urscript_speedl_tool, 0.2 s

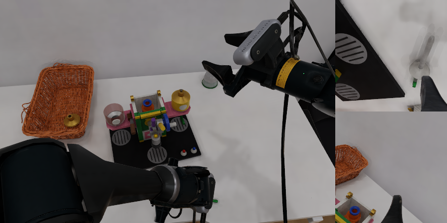R 106 313 386, -67 24 70, 62 -34 71, 67. L -20 613 211, -27 91 31, -24 25 -94, 23. Camera 695, 0 80 60, 100 0 0

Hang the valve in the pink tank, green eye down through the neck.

speedl(in_tool([0.000, 0.000, 0.000, 0.00, 0.00, 0.00]), a=5) # right
rq_move(85) # right
speedl(in_tool([0.001, 0.003, 0.000, 0.00, 0.00, 0.00]), a=5) # left
rq_move(196) # left
